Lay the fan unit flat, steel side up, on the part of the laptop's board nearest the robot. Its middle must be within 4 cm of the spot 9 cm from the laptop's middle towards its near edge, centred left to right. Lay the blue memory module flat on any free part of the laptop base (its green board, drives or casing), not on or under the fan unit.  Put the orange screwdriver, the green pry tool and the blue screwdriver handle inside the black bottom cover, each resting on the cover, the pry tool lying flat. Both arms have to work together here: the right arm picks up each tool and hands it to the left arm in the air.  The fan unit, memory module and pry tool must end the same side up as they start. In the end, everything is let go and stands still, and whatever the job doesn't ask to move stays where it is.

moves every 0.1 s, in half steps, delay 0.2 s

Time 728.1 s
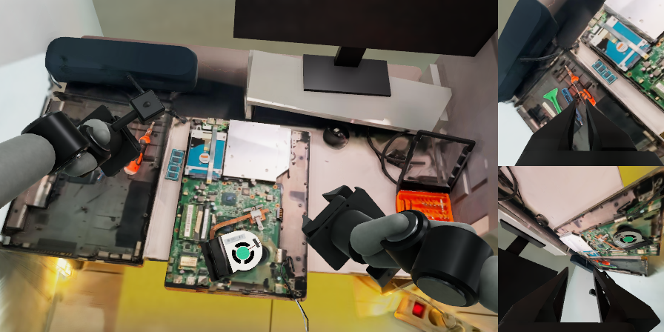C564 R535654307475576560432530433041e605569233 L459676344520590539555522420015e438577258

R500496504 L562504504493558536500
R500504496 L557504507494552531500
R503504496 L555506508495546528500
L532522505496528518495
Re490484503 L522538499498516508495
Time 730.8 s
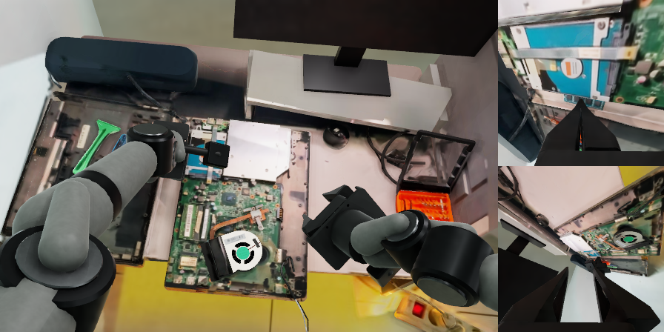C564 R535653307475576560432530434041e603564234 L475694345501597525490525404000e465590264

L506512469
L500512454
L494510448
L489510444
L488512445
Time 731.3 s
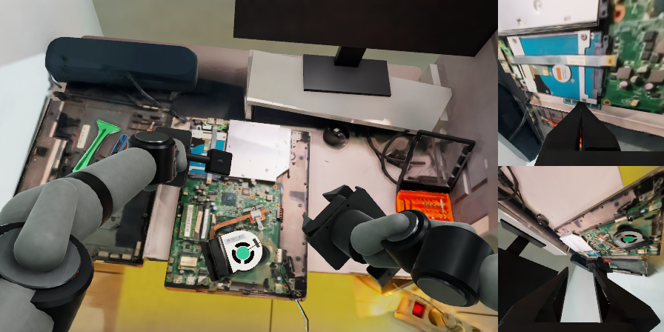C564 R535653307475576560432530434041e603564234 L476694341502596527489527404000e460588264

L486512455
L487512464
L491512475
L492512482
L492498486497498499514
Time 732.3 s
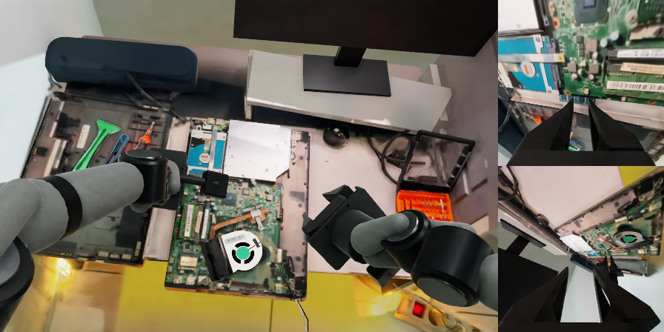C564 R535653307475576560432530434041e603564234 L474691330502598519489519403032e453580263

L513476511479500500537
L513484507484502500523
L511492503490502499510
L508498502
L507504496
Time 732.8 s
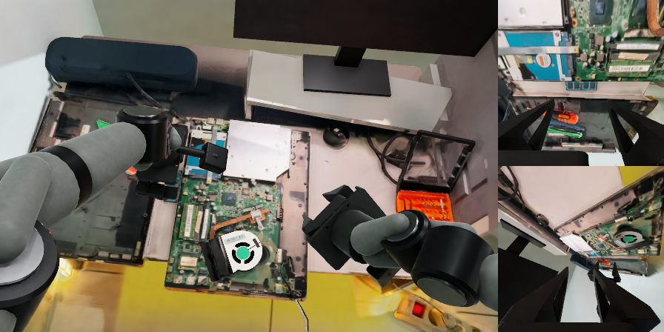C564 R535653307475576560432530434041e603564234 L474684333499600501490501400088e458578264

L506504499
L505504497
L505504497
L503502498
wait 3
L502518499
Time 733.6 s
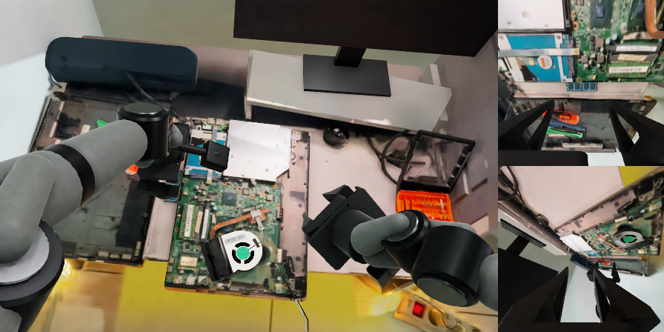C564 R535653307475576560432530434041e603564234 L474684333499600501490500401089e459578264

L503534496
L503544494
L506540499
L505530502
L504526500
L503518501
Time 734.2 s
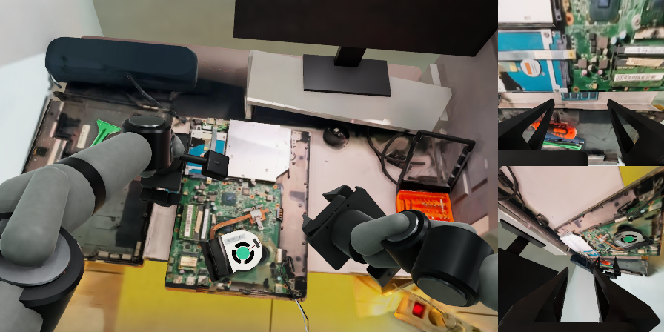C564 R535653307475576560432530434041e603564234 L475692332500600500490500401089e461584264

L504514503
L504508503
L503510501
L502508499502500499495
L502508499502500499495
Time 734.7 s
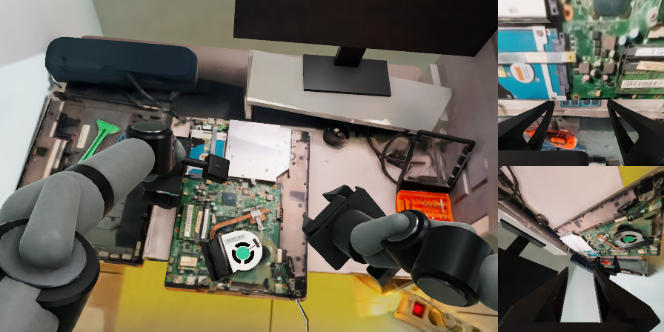C564 R535653307475576560432530434041e603564234 L475695332500600500490500401088e463587264

L501508497500500500493
L501508497500500500495
L501504497500500500493
L502504495500500500493
L500504496500500500493
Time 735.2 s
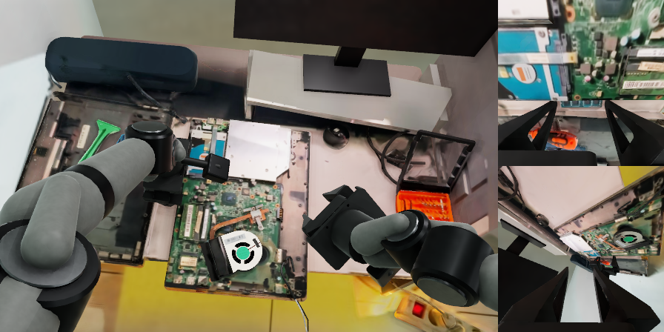C564 R535653307475576560432530434041e603564234 L475695332500600500490500401079e463587264

L501502497500500500493
L499504498500498500493
L499504498500498500493
L499504498501500502493
L499504498500500500495
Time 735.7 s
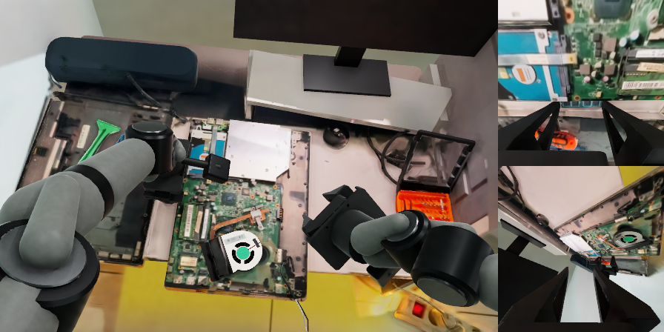C564 R535653307475576560432530434041e603564234 L475695332500600500490500401069e462587264

L499502498500500500495
L499502498500498500506
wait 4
L499488498
L499474498
L496452500
L495432507
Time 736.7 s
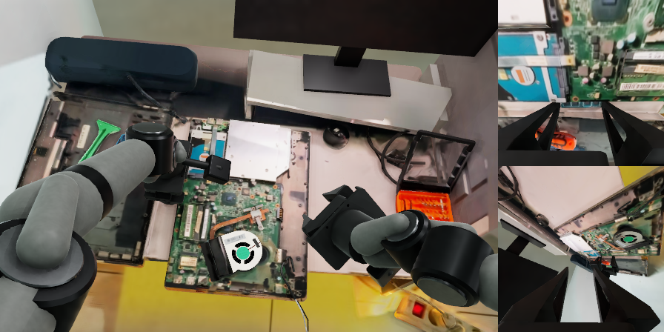C564 R535653307475576560432530434041e603564234 L476695331501600500490500401068e462586264

L508430518505500502500
L515438526508500502500
L534466529512500500500
L549484534513498499500
L559498531512500498500
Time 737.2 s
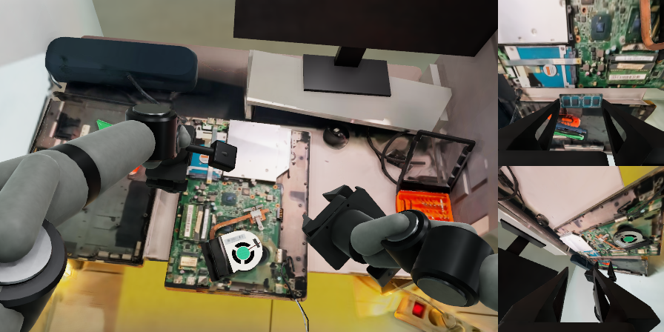C564 R535653307475576560432530434041e603564234 L478682334500600504489504401068e460578264

L557504528511502499500
L531516519507500501500
L517524514
L507522505
L505516502
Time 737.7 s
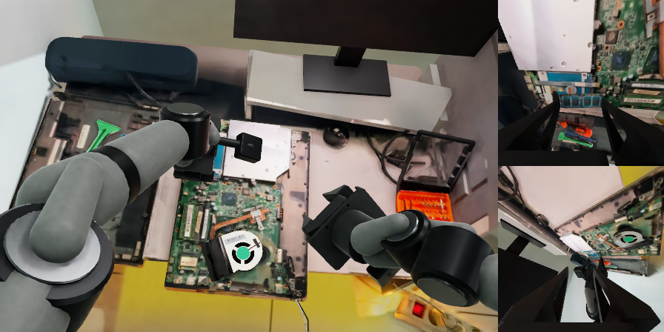C564 R535653307475576560432530434041e603564234 L489684340501599512490512401068e467581265

L506504503500502500514
L504496503500502500511
L502494503502502499507
L500494504
L497494504
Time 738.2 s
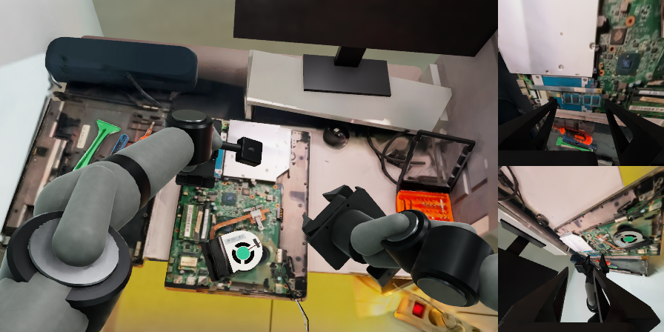C564 R535653307475576560432530434041e603564234 L489687340501599512491512401079e469584265

L496494505
L497478504
L499464503
L497436504
L490420503
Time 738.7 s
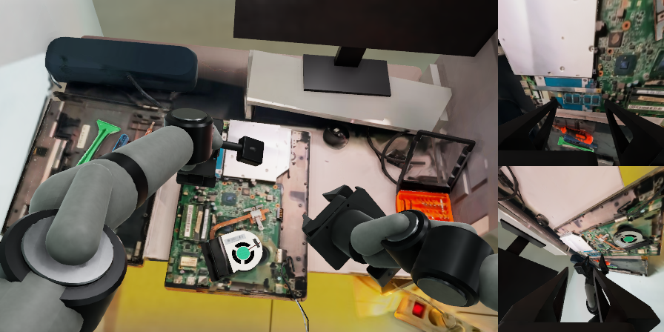C564 R535653307475576560432530434041e603564234 L490685340502599513489513401079e468582265

L489414504
L487418505
L489454501
L491484500
L495504496
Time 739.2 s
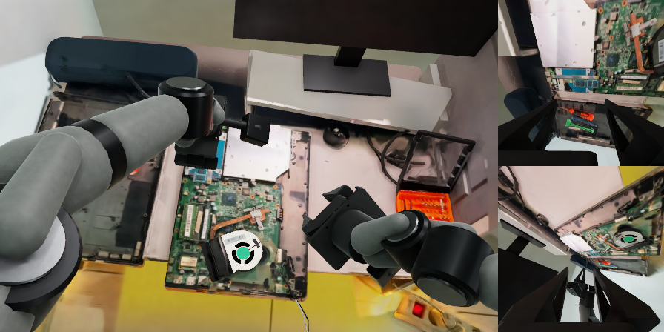C564 R535653307475576560432530434041e603564234 L490667341503599514489514402079e464570264

L497504495
L497504495
L497504495
L497504495
L498504497
hold
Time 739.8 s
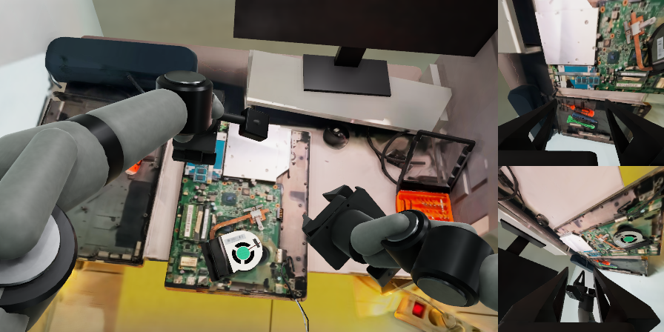C564 R535653307475576560432530434041e603564234 L490666341502599514489514402079e463568264

hold
hold
hold
hold
hold
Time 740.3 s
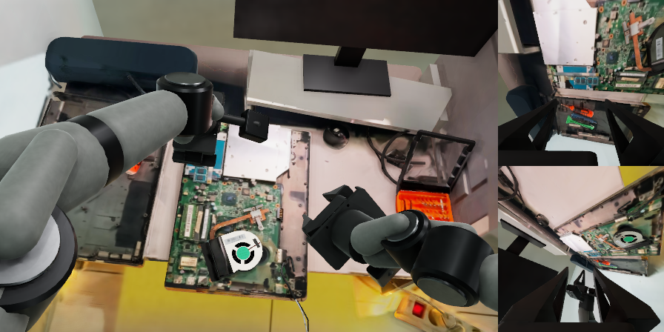C564 R535653307475576560432530434041e603564234 L490666341502599513490514401079e463568264

hold
hold
hold
hold
hold
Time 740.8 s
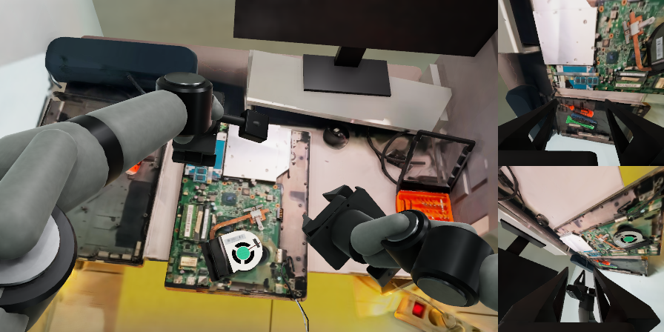C564 R535653307475576560432530434041e603564234 L490666341502599513490514401079e463568264

hold
hold
hold
hold
hold
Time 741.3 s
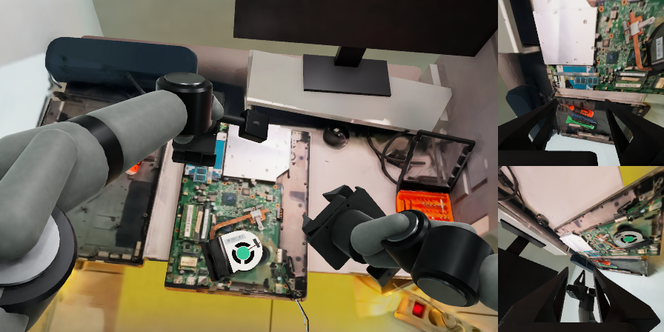C564 R535653307475576560432530434041e603564234 L490666341502599513490514401079e463568264

done
